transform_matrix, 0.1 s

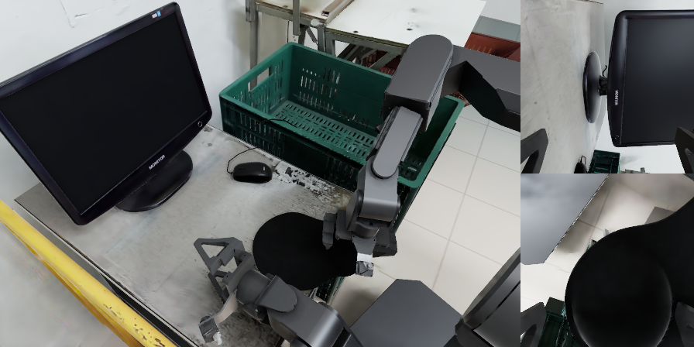R 256 114 18, 5 3 -100, 76 65 6, 99. L 386 390 113, 96 24 -17, 16 4 99, 99. Camera 101 502 677, 51 -43 -75, -64 -77 0
right matrix: -0.653 0.756 0.048 0.256 0.757 0.653 0.030 0.114 -0.009 0.056 -0.998 0.018; gripper: 0.099
left matrix: -0.241 0.163 0.957 0.386 0.970 0.040 0.238 0.390 0.000 0.986 -0.168 0.113; gripper: 0.099

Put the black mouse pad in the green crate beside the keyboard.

right matrix: -0.622 0.775 0.113 0.255 0.783 0.617 0.076 0.112 -0.011 0.136 -0.991 0.013; gripper: 0.100
left matrix: -0.241 0.163 0.957 0.386 0.970 0.040 0.238 0.390 0.000 0.986 -0.168 0.112; gripper: 0.100
